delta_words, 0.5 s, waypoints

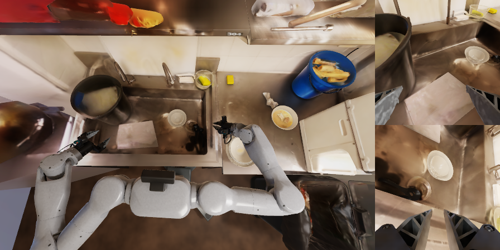R 169 894 284, -61 67 42, -13 -61 78, 14. L -479 808 192, 38 58 72, 89 0 -46, 83. Camera 1140, 0 95 30, 100 0 0

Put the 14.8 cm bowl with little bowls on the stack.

R left 178 down 109 away 40 tipaway 1 ccw 14 tipright 9 close 1
